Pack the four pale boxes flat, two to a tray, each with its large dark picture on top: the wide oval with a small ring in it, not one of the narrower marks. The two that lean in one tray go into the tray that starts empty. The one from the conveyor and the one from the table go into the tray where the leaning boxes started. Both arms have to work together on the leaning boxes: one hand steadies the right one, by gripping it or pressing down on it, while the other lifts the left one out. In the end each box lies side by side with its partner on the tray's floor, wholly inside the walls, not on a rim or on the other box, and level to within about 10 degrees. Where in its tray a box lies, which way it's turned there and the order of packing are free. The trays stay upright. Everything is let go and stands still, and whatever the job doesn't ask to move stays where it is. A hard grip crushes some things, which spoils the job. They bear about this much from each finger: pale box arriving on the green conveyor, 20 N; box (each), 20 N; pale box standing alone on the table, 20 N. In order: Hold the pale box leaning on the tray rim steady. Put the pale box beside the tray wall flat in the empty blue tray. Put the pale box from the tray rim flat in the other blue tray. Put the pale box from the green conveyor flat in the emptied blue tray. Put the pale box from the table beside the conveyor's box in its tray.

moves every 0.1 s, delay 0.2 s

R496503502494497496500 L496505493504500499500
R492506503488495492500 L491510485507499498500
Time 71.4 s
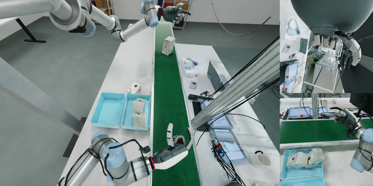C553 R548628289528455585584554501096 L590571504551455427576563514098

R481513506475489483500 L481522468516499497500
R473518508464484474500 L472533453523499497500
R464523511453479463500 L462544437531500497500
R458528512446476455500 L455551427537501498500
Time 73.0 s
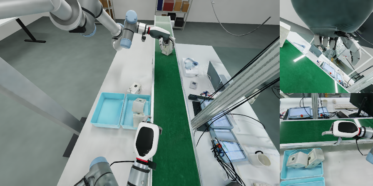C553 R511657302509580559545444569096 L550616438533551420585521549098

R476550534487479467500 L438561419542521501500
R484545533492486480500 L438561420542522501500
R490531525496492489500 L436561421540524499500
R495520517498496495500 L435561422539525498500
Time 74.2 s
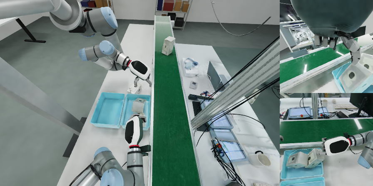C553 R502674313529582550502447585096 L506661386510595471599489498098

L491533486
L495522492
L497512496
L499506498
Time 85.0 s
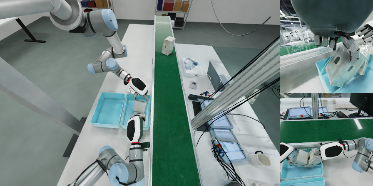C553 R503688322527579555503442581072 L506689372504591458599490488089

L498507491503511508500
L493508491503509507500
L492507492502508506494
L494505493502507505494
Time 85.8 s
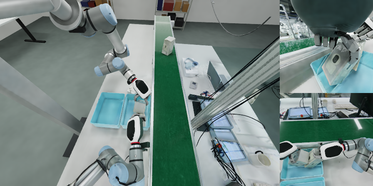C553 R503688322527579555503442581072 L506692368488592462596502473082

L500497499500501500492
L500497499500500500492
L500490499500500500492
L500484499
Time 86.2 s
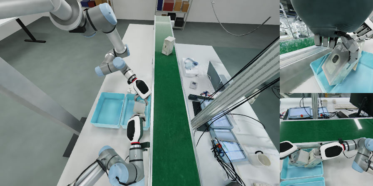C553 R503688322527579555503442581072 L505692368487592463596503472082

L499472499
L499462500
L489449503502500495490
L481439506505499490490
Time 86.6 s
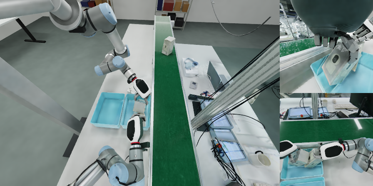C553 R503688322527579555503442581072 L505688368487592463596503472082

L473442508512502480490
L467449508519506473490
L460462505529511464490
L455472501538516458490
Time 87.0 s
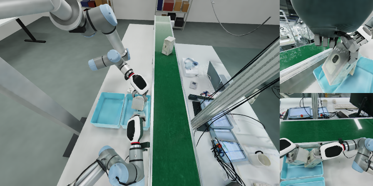C553 R503688322527579555503442581072 L500674369497595469596494471082

L448482493544518455490
L443487486548520454490
L435490478548523454490
L426490471548525455490
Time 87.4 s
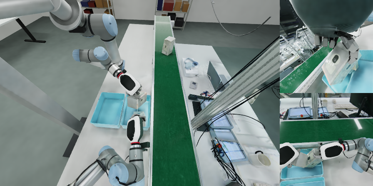C553 R503688322527579555503442581072 L490669368527596496586474455082

L410497468548532456490
L395503466548538457490
L384514472546542462490
L376524478543545467490
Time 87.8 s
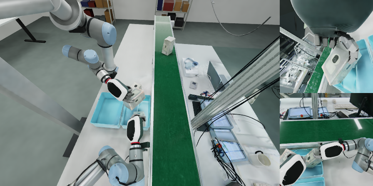C553 R503688322527579555503442581072 L478668363554582517568469434082

R500500500500500500530 L386526486536541474490
R500500500500500500530 L401525494528536482490
R500500500500500500518 L432518498517525489490
R500500500500500500506 L459511501509515494490
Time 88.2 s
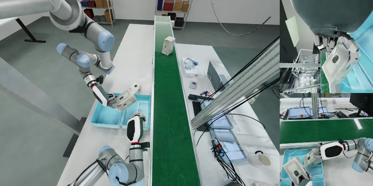C553 R503688322527579555503442581086 L452673358577561519536483408082

L479506500504508497490
L490502500502504499490
L496501500
L498500499
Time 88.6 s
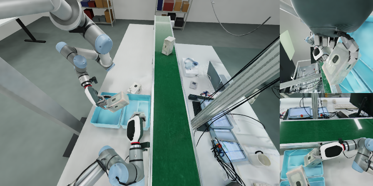C553 R503688322527579555503442581088 L443676358582555514524489404082

hold
hold
hold
hold
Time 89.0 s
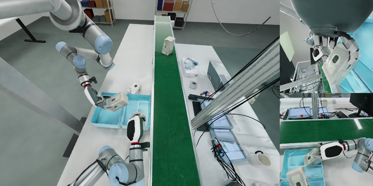C553 R503688322527579555503442581088 L442676358582555513523489403082

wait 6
R500495495 L491505503502502501490
R501490489 L482511506504505502490
R501480482 L463523514508511506490
R502471476 L447534520511517509490
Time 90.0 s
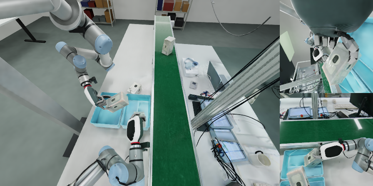C553 R503688321527579555503442581088 L441676358582556513523490403082

R493469482498500505500 L445541527510520517490
R485470489496500511500 L448546532508521524490
R466477507491502522500 L466545537504518532490
R451484523487503532500 L483543541502515537490
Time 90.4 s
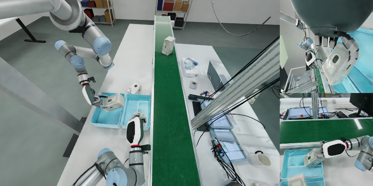C553 R502681316526580555504443582088 L430684363578563506510498400082

R433494542483506542500 L500537541501511536490
R419500558481508549500 L512532540502507532490
R410507567479510552500 L513530531502504523490
R405511572478513553500 L510530521502502515490
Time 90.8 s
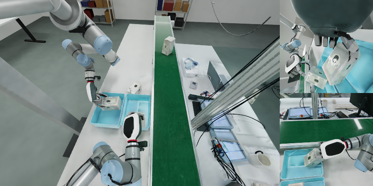C553 R490679323504590544521456587088 L427695371557582499497500400082

R403515573476515551500 L506528513501501508490
R402518573475516550500 L503526507501501504490
R403523569475516545500 L501520504500500502520
R404528564475515540500 L500514502500500501520
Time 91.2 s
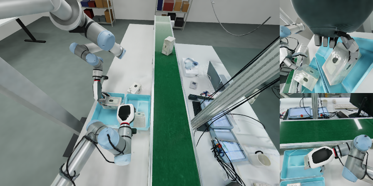C553 R468682340467590528544488589088 L429701376546589499496501400082

R415530551480510531500 L500510502500500501515
R426530540484506522500 L500509501500500500506
R445532526490503514500 L500506501500500500505
R461533517494501508500 L500505501
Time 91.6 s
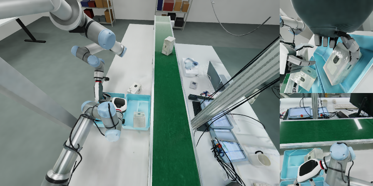C553 R446689354442580517552520583088 L429704376545589499496500400088

R475530510497500504500 L500503501
R484527506 L500502501
R491519504
R495514501
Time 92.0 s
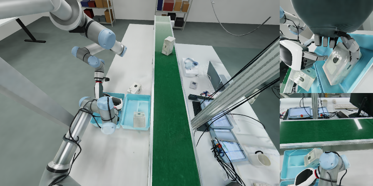C553 R437697358437577514552528581088 L429705376545589498496500400089

R497508500
R498505500
R499503500
R499502500
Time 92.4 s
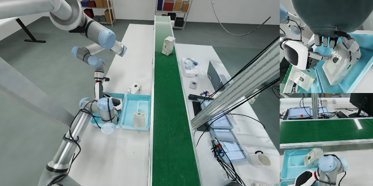C553 R436700358437577513551528581088 L429706377545589499496500400089

hold
hold
hold
hold
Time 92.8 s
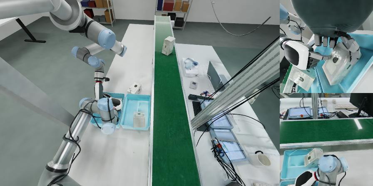C553 R436700358437577513551528581088 L429706377546589499496501400089

hold
L499493500
L498486500
L493474500
L489464500
L485463502502499498500
L483464504505497496500
R502492497 L485470512511493490500
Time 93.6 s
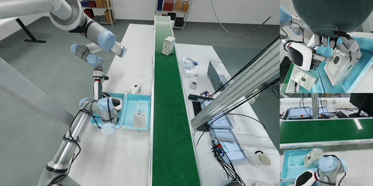C553 R436700358437577513551528581088 L427700377546589499496501400090

R505484493 L488474520518490485500
R508472485 L497478533523488484500
R510464477 L504479543526486484500
R508459459499500499500 L522479552524481488500
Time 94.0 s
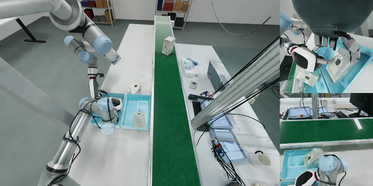C553 R437698357437577513551528581089 L424694381552584512503513401090

R505458442 L538478556521476492500
R500462424497500498500 L556477552512466496500
R496466410496499497500 L568477548503457499500
R492471401495499496500 L571479532493451500500
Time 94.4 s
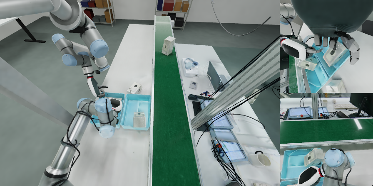C553 R438689347438577513551528581089 L429690395555574538521532408090

R489475395494499496500 L570482519486448500500
R488479399494499496500 L571483495476444500500
R487482404495499496500 L573484475468440499500
R489486421496500496500 L577483454461438498500
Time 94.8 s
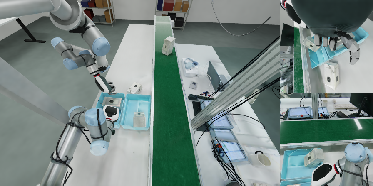C553 R437682323440580509552530580089 L446685402536577553556527422090

R491489437496500497500 L580483438455436498500
R494492458498500498500 L581484426451439498500
R496495475 L582484418449442497500
R498497486 L581486412447447496500
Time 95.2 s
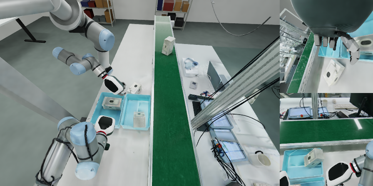C553 R434679305442582506552532579089 L464682392512592538590506456090

R499498493 L579488409446451495500
R500499497 L573491411447457493500
L567494414449463492500
L552501426459472492500
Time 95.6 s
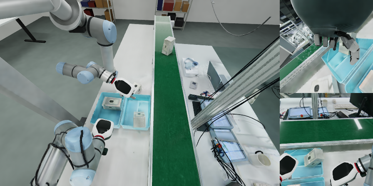C553 R434678301443582505553532579089 L483679371507600499600493500090

L539508436469480493500
L525513450480488495500
L515516460488493497500
L508513473494497498500
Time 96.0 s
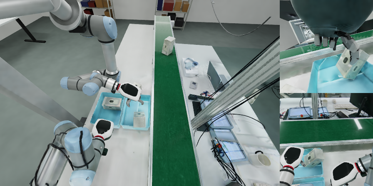C553 R434678301443582505552532579089 L495680353517594470596491526090

L504509483497498499500
L502504490
L502501495
L501500497
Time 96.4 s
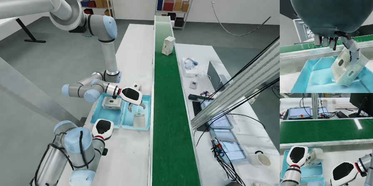C553 R434678301443582505552531579089 L497683347519592466595491529090

L501499498
hold
hold
hold
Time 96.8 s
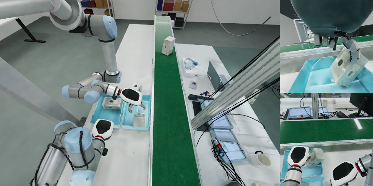C553 R434678301443582505552531579089 L497684347519592466595491529090

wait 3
L501507496
L503513491501500499500
L503517486
L502519482
L504517483
L505515485
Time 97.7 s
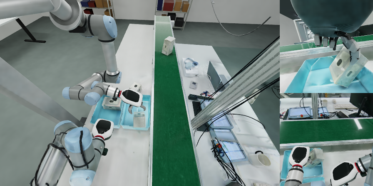C553 R434678301443582505552532579089 L497686344520592466595490529090

L509511489
L513509492500501501500
L514507494500505505500
L513506495499508508500
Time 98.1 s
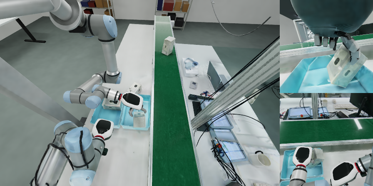C553 R434678301443582505552532579089 L499689341521592466595490529090

L510506494499511510500
L507506494499512510500
L501508491499511509500
L496509489499510507500
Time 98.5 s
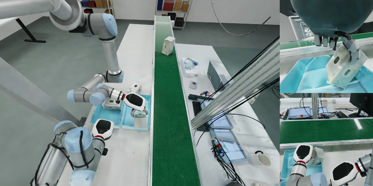C553 R434678301443582505552532579089 L502691340512593465597496523090

L496508490500508506495
L496507492500507506495
L497505495500505504491
L498502497500504503493
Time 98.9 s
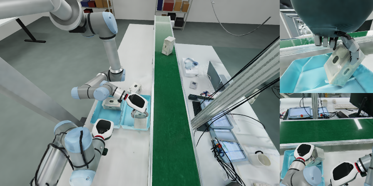C553 R434678301443582505552532579089 L502692337504593463599502516090

L499501499500502502492
L499500499
L499499500500501501492
L499499500500500501492
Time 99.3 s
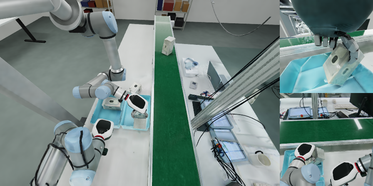C553 R434678301443582505552532579089 L502693337501593463599504513083

L499493500500500500492
L499487500
L499475499
L499466500
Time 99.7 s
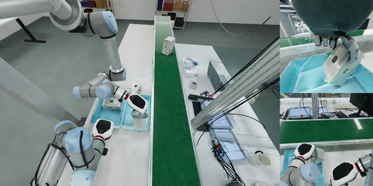C553 R434678301443582505552532579089 L502692337500593463599505513083

L488456503506507499490
L478450507511513498490
L455445513520527496490
L435443519528539494490
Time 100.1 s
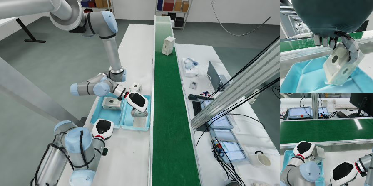C553 R434678301443582505552532579089 L500683337500594466599504510083

L416447524532551491490
L404452528534560489490
L395463529532566488490
L390473528528570488490
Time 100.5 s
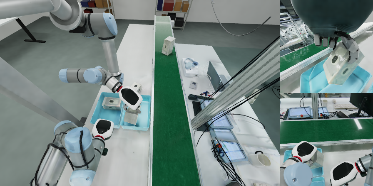C553 R434678301443582505552532579089 L484670341497599490597501477083

L387487523523572487490
L386498518519573487490
L393511508513569486490
L399521499508564485490
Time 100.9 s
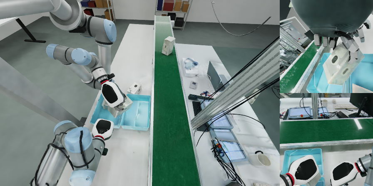C553 R434678301443582505552532579089 L457665348508599513568504427082

L420526494504551486490
L437529491500540488490
L459522493499526491490
L475515495499516494490
